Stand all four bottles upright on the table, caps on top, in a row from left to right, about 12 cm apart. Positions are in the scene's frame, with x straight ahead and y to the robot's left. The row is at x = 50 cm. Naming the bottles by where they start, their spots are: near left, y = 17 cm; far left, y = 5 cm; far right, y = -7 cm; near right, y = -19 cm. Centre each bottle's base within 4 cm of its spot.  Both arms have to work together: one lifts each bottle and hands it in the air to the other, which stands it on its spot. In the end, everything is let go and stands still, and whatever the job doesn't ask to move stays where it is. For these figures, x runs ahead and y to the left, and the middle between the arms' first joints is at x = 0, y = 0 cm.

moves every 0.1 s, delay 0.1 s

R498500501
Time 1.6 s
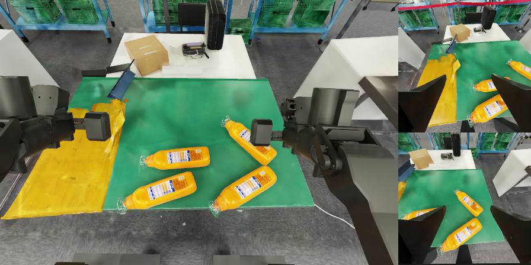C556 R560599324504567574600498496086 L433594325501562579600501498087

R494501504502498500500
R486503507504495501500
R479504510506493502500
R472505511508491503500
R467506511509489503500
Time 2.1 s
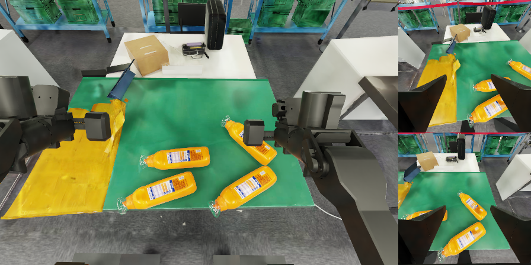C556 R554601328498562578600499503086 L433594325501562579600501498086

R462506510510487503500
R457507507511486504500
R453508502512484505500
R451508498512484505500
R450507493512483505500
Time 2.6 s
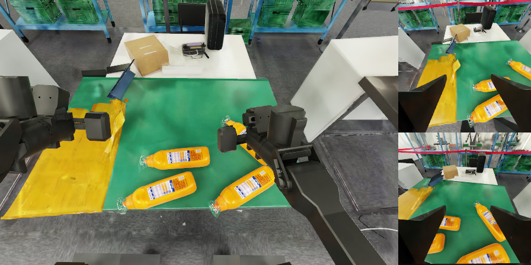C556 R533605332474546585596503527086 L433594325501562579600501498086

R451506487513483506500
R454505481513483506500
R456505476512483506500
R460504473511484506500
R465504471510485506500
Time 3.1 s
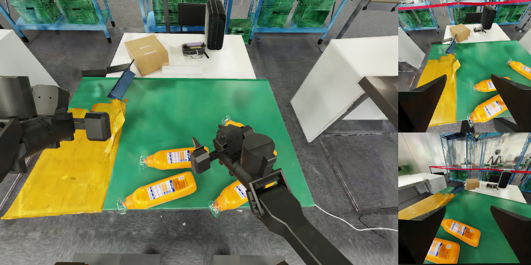C556 R509608324446524581584503555086 L433594325501562579600501498086

R470503470509486506500
R475502470508487506500
R481501473507489505500
R486502477506491504500
R490501482504493503500
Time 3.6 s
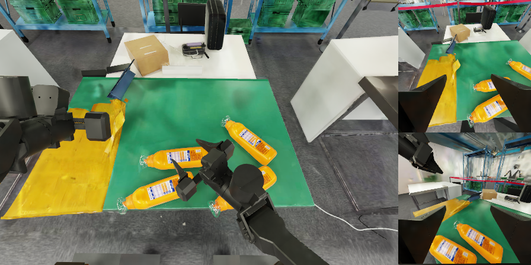C556 R495610310428507569569501572086 L433594325501562579600501498086

R494500489503496502500
R498499496
hold
hold
hold
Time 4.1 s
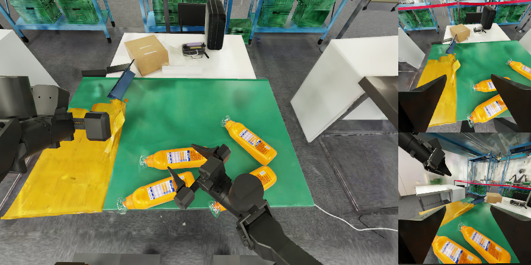C556 R493610307425503566566500575086 L433594326501562579600501498086

hold
L500501501
L501504502499499497500
L503508505497497494500
L504512508495495491500
L505516510493493489500
L507518511493492487500
L507522512491491485500
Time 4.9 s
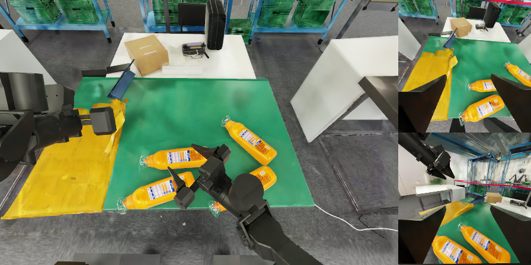C556 R493610307425503566566500575086 L434599329503567574599488506086

L508525513490489484500
L509528514489487483500
L511531514488485482500
L511534513487483482500
L512535512486482482500
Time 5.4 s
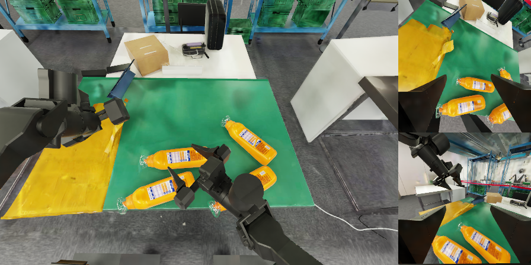C556 R493610307425503566566500575086 L439613335508579561588465533086

L512537511485481483500
L512538510484480484500
L512539509484479484500
L512540507484479486500
L512540505484478487500
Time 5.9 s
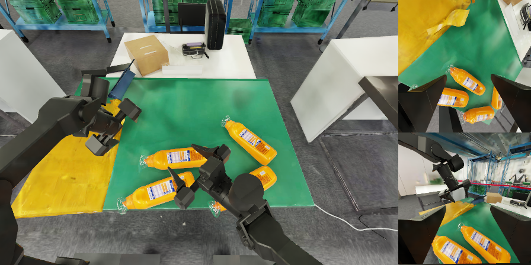C556 R493610307425503566566500575086 L446632340513590541559459570086

L511539503484478489500
L511538502484478490500
L511536500485478491500
L510534498485479493500
L509532497486481494500
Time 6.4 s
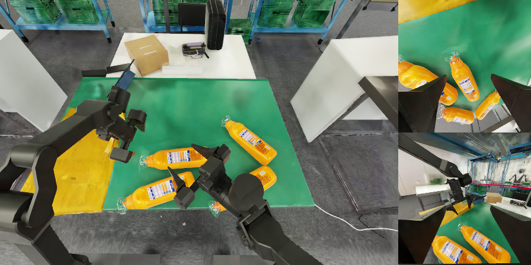C556 R493610307425503566566500575086 L451652341516596521521476595086

L508529497488483496500
L507526497489485497500
L506521497491487497500
L504517497493489498500
L503512497495492499500
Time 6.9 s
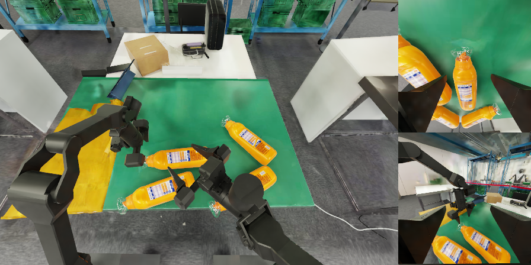C556 R493610307425503566566500575086 L455665339518598506493495600086

L502507499497495500500
L501503500
hold
hold
hold
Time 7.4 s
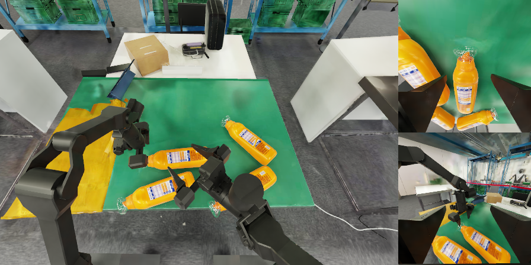C556 R493610307425503566566500575086 L455667338518598504487499599086

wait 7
L501506499
L501512499
L500515498
L501515498
L502515498
L501513498
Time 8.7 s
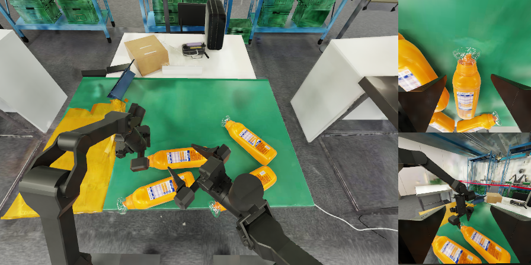C556 R493610307425503566566500575086 L456673338518598504487499599086

L501513499
L502514500
L501516500
L502515501
L502514500
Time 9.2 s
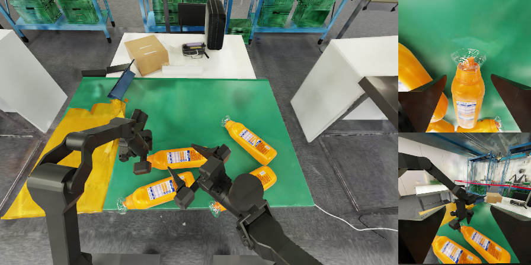C556 R493610307425503566566500575086 L457680337518598504487499599086

L501513500
L501512500
L501512499
L501510499
L501506500
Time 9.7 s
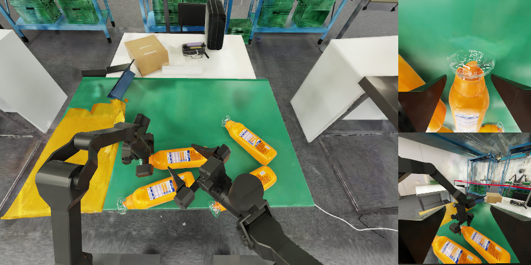C556 R493610307425503566566500575086 L457686337518598504487499599086

L500502500499500500460
L500501500499500500460
L499500500500500500460
L500500500500500500460
L500500500500500500460
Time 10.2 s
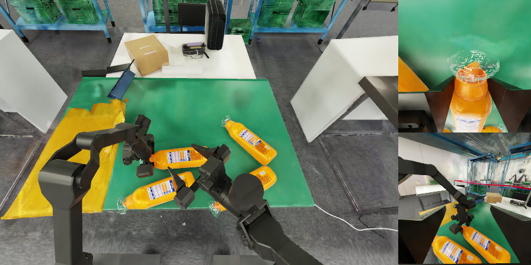C556 R493610307425503566566500575086 L457687337518598502487500599050

L500500501500500500460
L500500500500500500460
L500494500
L500488499
L500485499
L500484500
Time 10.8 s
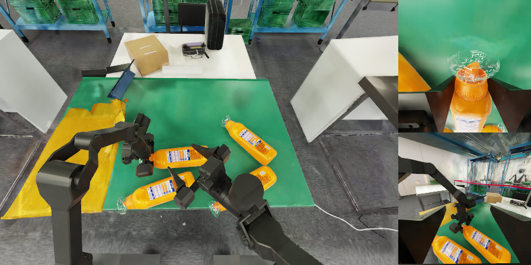C556 R493610307425503566566500575086 L457684337517598503487500599049

L500484501
L500490500
L500496500
hold
hold
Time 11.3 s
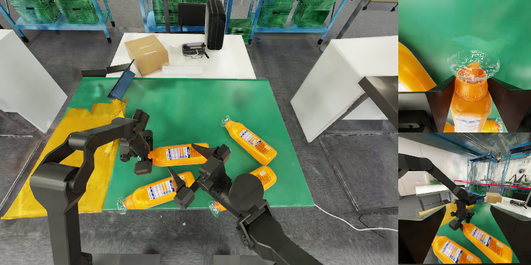C556 R493610307425503566566500575086 L457680337517598503487500599049

hold
L501498500
L502495502503503500490
L504489504505507500490
L506484506508510499490
L508479507511513499490
L509475507513516500490
L510471508515519501490
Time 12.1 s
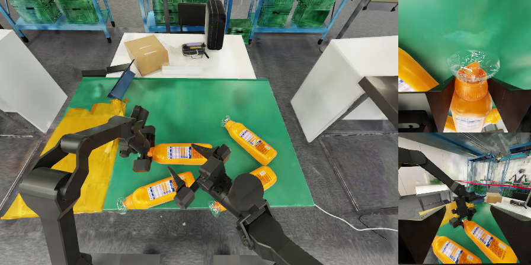C556 R493610307425503566566500575086 L460673340520597512502487599049

L512467508517521501490
L513462507519523502490
L515459505520524503490
L515455504522525505490
L515453502524525506490
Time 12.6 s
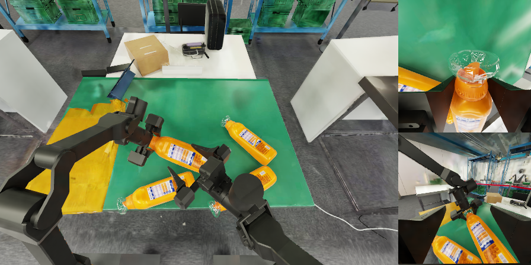C556 R493610307425503566566500575086 L466654343527591533539458582049

L515451500525526507490
L514449497526526508490
L514448494527525509490
L513448491528524510490
L512448489529523511490
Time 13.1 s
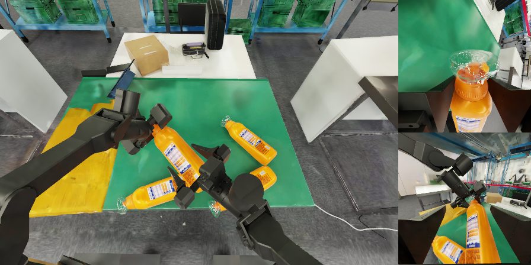C556 R493610307425503566566500575086 L473629342538574556572439532049

L512449486529521512490
L510450484529519512490
L509453481528518513490
L507456480527516513490
L505457479527514512490
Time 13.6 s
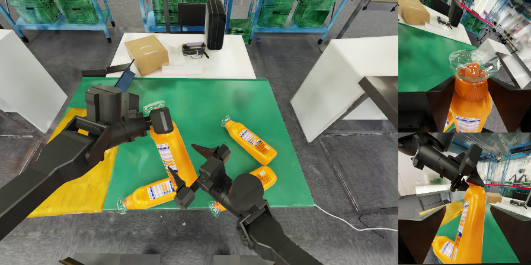C556 R493610307425503566566500575086 L479605335549549572584453474049

L505461479526512511490
L503465479524509511490
L503470480521508510490
L501473482519506509490
L500478484516505507490
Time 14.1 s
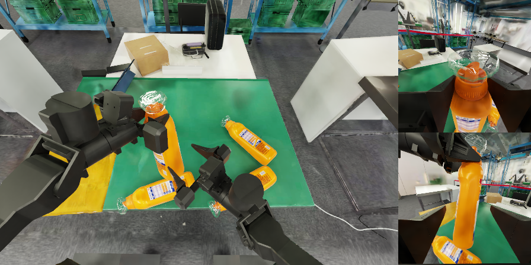C556 R493610307425503566566500575086 L480586325557527577582485444049

L500483487513504506490
L501488490509503504490
L500493494505501502490
L500496498
hold
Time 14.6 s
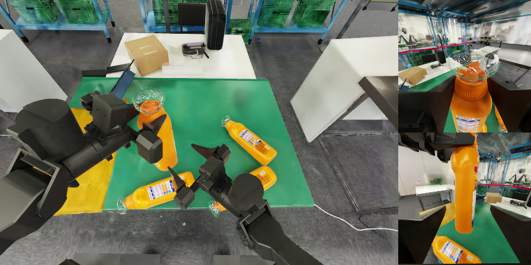C556 R493610307425503566566500575086 L480580320560518578579501439049

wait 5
R496499503
R484497512
R472497522499501499500
R464498526
R465502524
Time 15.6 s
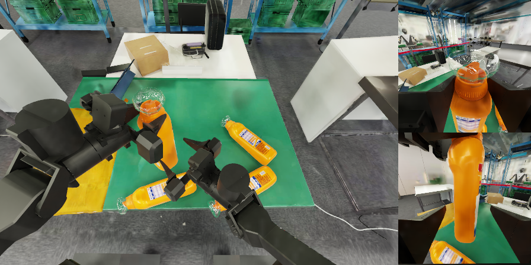C556 R486609313425504566566500575086 L481579320560517578579501439049

R474503516
R489502507
R498501501
hold
hold
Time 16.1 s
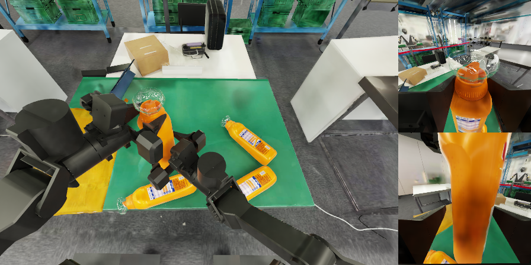C556 R477611318425505566566499575086 L481579320560517578579501439049

hold
R500501500500500500460
R500499500500501500460
R500500500500501500460
R500499500500500500460
R499499500500500500460
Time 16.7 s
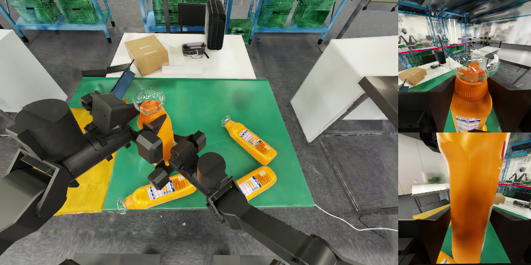C556 R478611318426505567567499575060 L481579320560517578579501439049

R499500500500500500460
L500500500500500500538
L500501500500500500538
L500500500500500501534
L500500500500500500513
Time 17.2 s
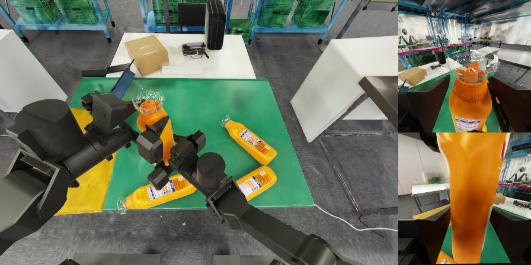C556 R477611318426505567567499575060 L481579320560517578579501439080

hold
hold
hold
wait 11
L492498491
L476494471
